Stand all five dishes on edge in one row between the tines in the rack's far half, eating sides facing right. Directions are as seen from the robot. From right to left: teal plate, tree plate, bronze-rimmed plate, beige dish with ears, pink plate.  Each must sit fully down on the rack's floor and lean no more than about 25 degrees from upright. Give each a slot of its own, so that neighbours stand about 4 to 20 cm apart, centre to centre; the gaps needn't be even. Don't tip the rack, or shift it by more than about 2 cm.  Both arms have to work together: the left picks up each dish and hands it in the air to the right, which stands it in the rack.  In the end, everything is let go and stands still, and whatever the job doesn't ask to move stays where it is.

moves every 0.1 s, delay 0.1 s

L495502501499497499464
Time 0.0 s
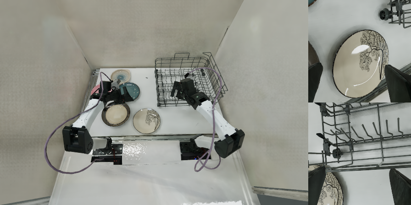C559 R547684378492562578597522492082 L460698374556566550580441488082

L490503503498494499464
L480507505496487497474
L472509508494482496500
L466511509493477494500
L464508511494475494500
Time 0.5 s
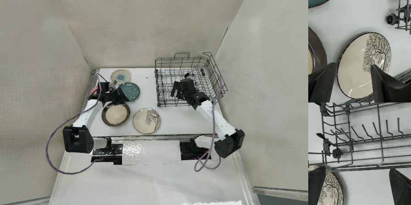C559 R547684378492562578597522492082 L454702375551569552580440502046

L464507512495475493500
L464506513496474493500
L464506514496474493500
L463507514496474494500
L462507514496474494500
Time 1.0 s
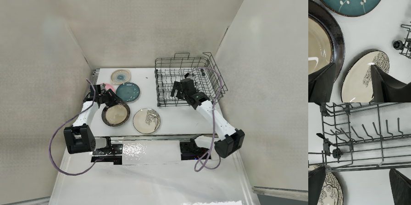C559 R547684378492562578597522492082 L439707377538571559570436533046

L461510513495474494500
L461513513494473493500
L461514512494473493500
L461514512494473493500
L460513512494473494500
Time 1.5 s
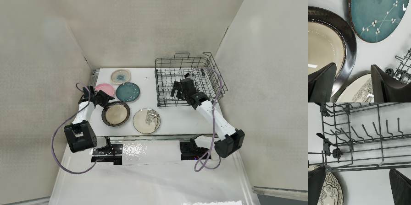C559 R547684378492562578597522492082 L425711381523575563550436558046

L459513511494473494500
L459514511495473494500
L458513512495472494500
L460511512496474495500
L470507511498480496500
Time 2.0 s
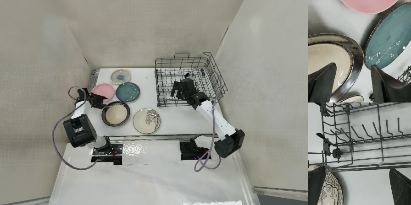C559 R547684378492562578597522492082 L410718382509580559522441577046

L473503512500482498500
L476499513501485499500
L476500512501485499500
L477500511500487499500
L481497511501490500500
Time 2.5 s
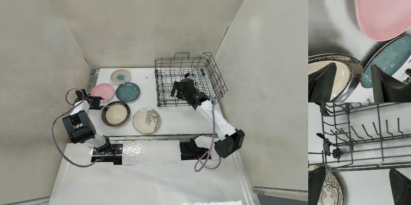C559 R547684378492562578597522492082 L403723383501584555504445583046

L483495512502491500500
L484494512503492501500
L483495511502492501500
L483496511502492501500
L483496511502492501500
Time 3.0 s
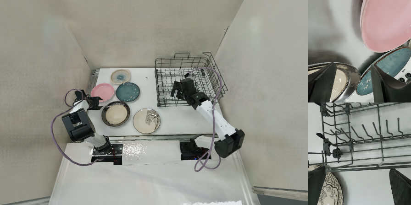C559 R547684378492562578597522492082 L399725383498585553495447585046

L486494511503494501500
L488492510503496501500
L490491510504497502500
L491491510504498502500
L492491510503498502500
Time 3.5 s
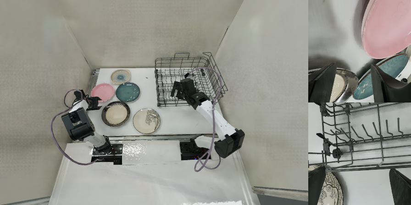C559 R547684378492562578597522492082 L397726384496585552491448585046

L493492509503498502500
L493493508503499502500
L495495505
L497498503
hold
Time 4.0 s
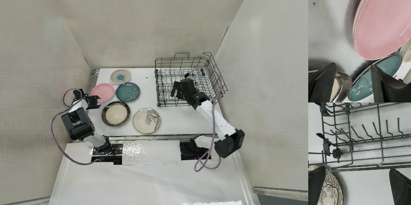C559 R547684378492562578597522492082 L396724386494584555490445583046

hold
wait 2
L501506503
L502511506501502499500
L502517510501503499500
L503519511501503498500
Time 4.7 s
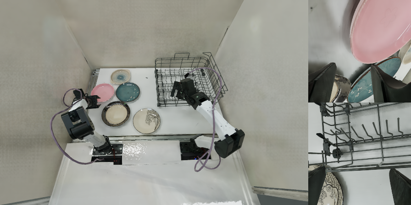C559 R547684378492562578597522492082 L395726387494583555490445583046

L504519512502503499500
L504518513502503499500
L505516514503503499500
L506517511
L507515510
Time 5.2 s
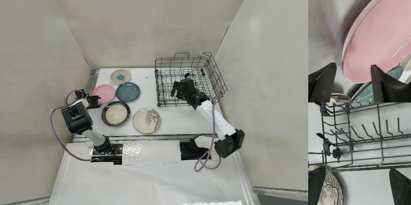C559 R547684378492562578597522492082 L393733391495583555491444583046

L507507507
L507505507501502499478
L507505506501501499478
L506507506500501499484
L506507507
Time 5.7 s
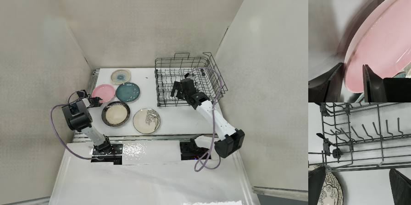C559 R547684378492562578597522492082 L394737393496583556491444583024

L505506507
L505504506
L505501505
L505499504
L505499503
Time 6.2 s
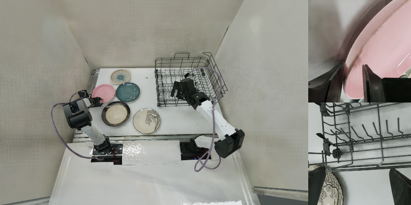C559 R547684378492562578597522492082 L394739395496583555491444583024

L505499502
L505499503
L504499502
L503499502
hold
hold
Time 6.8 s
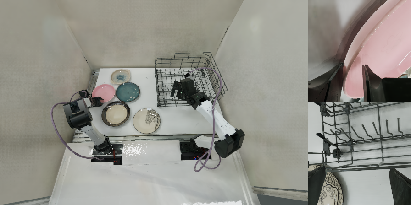C559 R547684378492562578597522492082 L395739395496583556492444583024

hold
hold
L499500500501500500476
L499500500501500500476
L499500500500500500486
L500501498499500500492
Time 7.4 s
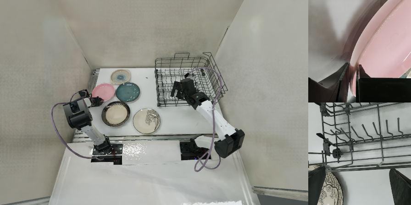C559 R547684378492562578597522492082 L395738396496583556492444582008

L500501498499500500492
L500501498499500500492
R496500500501497498473 L499495502502502501492
R492500500502494496473 L498489505505503502492
R485499499503489492480 L497475512512506505492
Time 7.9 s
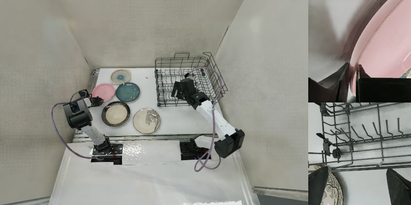C559 R547684378492562578597522492066 L395738396496582556492444582008

R477499499505484489500 L496462519518508508492
R474498500506482487500 L496448520520509508492
R476497503508482487500 L497437518520509508493
R481495504508485488500 L498436515517508507493
R482494505509486489500 L499434511513509507493
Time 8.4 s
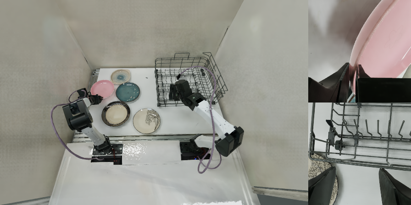C559 R539685376484562577599511512055 L395730400496575566499434575008

R482494505509486489500 L501436504508510507493
R481494505509486489500 L505439497503511506493
R478494504509484487500 L518448492499516508493
R475494504510483486500 L531456490495520509493
R480493505509486489500 L531472490495518508493
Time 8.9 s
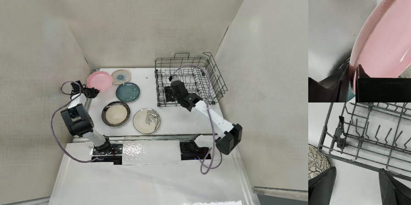C559 R532685375477561576595497531055 L394710403496571571512430570008

R480490506510487490500 L540479489494519508493
R480488506511487491500 L542482487494519509493
R479487506510487492500 L538481488495517510493
R476488505510486491500 L539476490497518511493
R476487506510485491500 L539474489498518512493
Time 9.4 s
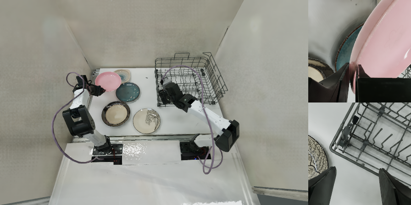C559 R526686375471560574586483547055 L409705400506577563533439572008

R476485506510486492500 L535476489498516511493
R474483506511485493500 L537477487497517512493
R473484506511484493500 L538478486496518512493
R474484505511485494500 L533479486497516511493
R472486505511484493500 L535480486497517511493
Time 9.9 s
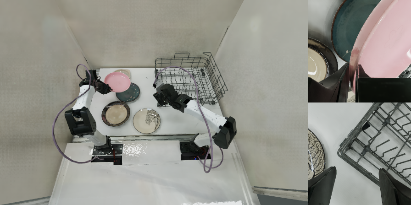C559 R519687374467561572574469560055 L425700398510582557554448566008

R470486504511483493500 L536483485496517511493
R471485505510484494500 L532485486495516511493
R470486505510483494500 L535486488495517511493
R469487504510482493500 L535491488493517511493
R471486504510484495500 L530496488493515511493
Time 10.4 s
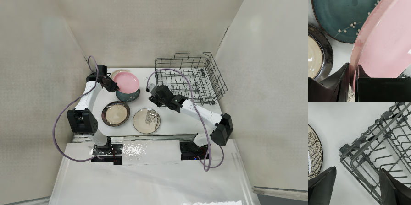C559 R513689375461561569557457570055 L440693395512585552572457554008

R467488503510482493500 L528496486493514510493
R465489503511480492500 L525495485494513510493
R462490503511477491500 L514495488496509508493
R460492503512476490500 L506497492498506505493
R460492502512476490500 L498500494498503504493
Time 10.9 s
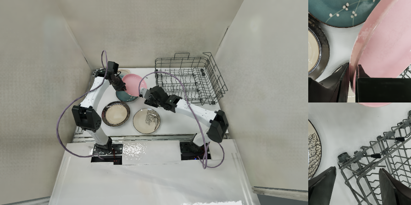C559 R504691375456563564534445577055 L452691392512589544584467543008

R461491502512476490500 L495500496499501503493
R468489502510481494500 L496499497
R472488503509483496500 L496498498
R474488502509486497500 L497498499
R473488502508486497500 L498497499
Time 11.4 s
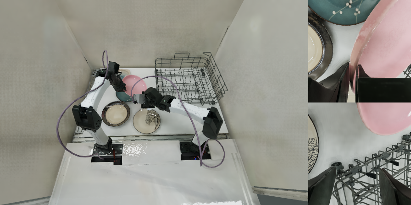C559 R495693375451565558508437577055 L452692391511590542585470543008

R474488501508487498500 L499497500
R478488501506490500500 L500497500
R481488501506491500500 L500498500
R480488501506491500500
R478488501506491500500
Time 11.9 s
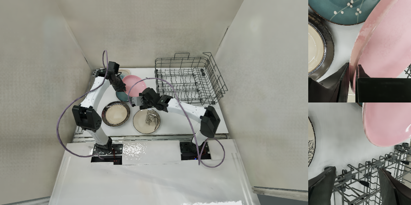C559 R491694375450566556495433574055 L452691391510590542586470542008

R478489501505491500500
R481488501505493501500
R484488501504495503500
R487488500503496503500
R487487500503497504500
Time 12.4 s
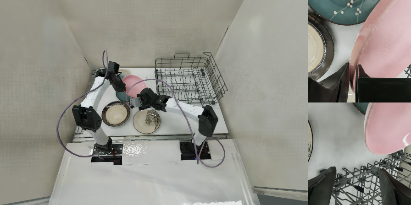C559 R489694375449567554487432572055 L452691391510590542586470542008

R487488500503497504500
R487488500502497504500
R489489501502498504500
R492491501502499503500
R496496501
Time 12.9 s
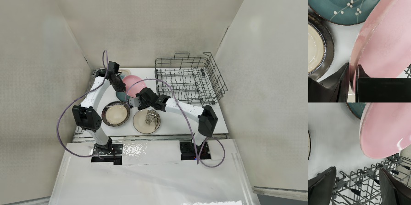C559 R486692375446564554488430571055 L452691391510590542586470542008

hold
hold
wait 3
R496505503499500502500
R491509505498499504500
R486514509498499505500
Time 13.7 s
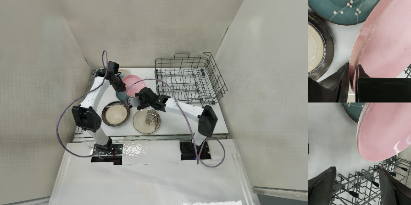C559 R484691375444563554488429570055 L452691391510590543586470542008

R485518512497499505500
R490514509498499504500
R491512510498500503500
R493508511499501503500
R493509512
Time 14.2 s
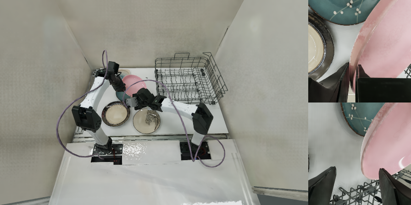C559 R479697377441562551488430571055 L452691391510590543586470542008

R495507510
R496503510499502502476
R496500510500502503476
R496499510500501503483
R496502510
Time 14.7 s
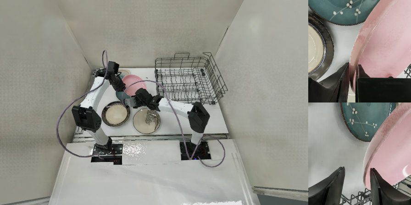C559 R476700379441562551488430571032 L452691391510590543586470542008

R497504510
R497503509
R499501508
R501499506
R502497506
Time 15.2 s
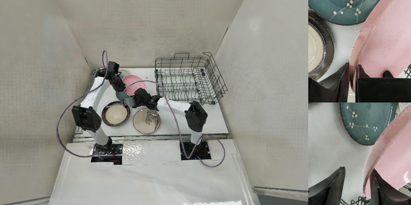C559 R474702381440562551488431571031 L452691391510590543586470542008

R502496506
R503497506
R502497505
R502499502
hold
hold
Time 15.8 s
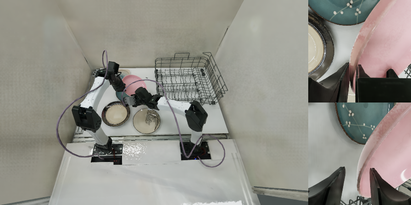C559 R475702382440561552490430571031 L452691391510590543586470542008

hold
R500500499500501500469
R500500499500501500469
R500500499500501500480
R502501499499501499494
R502501500499501499494
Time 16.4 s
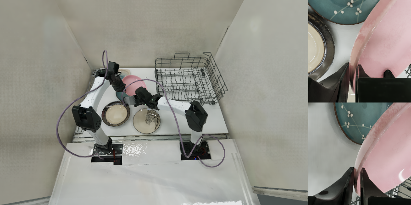C559 R475701382440561552491430571007 L452691391510590543586470542008

R502502500499500499494
R501501499 L500499501500500500524
L500499501500500500524
L500499501500500500522
R499498501
R497495502
R497495503
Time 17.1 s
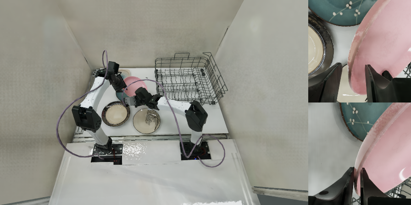C559 R476703382442563551489432572007 L452691391511589544586470541031

R497495502
R497496502
R497497501
R497497502
R498497502
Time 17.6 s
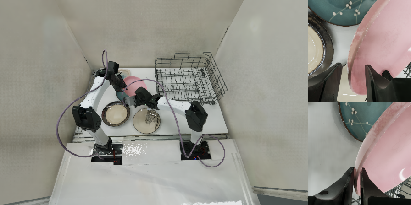C559 R475702382441563551490432572007 L452690391511589544586470541031

R503495507499501504494 L499493495
R507492512497501506494 L497483492
R513482521493502512494 L495471488
R519472528490503516494 L493463484
R517460528489503520494 L488475492498495498500
